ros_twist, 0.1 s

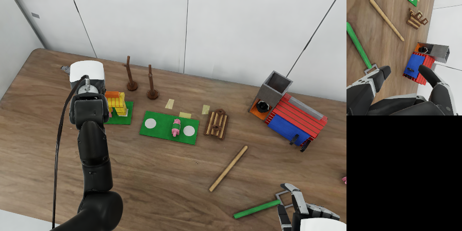R 328 -260 173, 73 19 -65, 64 14 76, 46, tips -10 122 180, -8 189 174, -12 129 110, -34 125 105, -51 127 109. L 538 266 117, 4 -4 -100, 98 19 3, 21, tips 52 136 169, 48 178 163, 41 132 105, 62 129 97, 78 128 96. Camera 169 -42 764, 46 10 -88, 22 -98 0

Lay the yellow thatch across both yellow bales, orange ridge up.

right_twist: {linear: {x: 0.000, y: 0.000, z: 0.000}, angular: {x: 0.00, y: 0.00, z: 0.00}}
right_gripper: {position: 0.050}
right_thumb: {thumb_x: 0.000, thumb_y: 0.000, thumb_z: 0.000}
right_index: {index_x: 0.000, index_y: 0.000, index_z: 0.000}
right_middle: {middle_x: 0.000, middle_y: 0.000, middle_z: 0.000}
right_ring: {ring_x: 0.000, ring_y: 0.000, ring_z: 0.000}
right_little: {little_x: 0.000, little_y: 0.000, little_z: 0.000}
left_twist: {linear: {x: 0.009, y: -0.002, z: 0.007}, angular: {x: -0.01, y: -0.06, z: -0.01}}
left_gripper: {position: 0.038}
left_thumb: {thumb_x: 0.000, thumb_y: 0.000, thumb_z: 0.000}
left_index: {index_x: 0.000, index_y: 0.000, index_z: 0.000}
left_middle: {middle_x: 0.000, middle_y: 0.000, middle_z: 0.000}
left_ring: {ring_x: 0.000, ring_y: 0.000, ring_z: 0.000}
left_little: {little_x: 0.000, little_y: 0.000, little_z: 0.000}
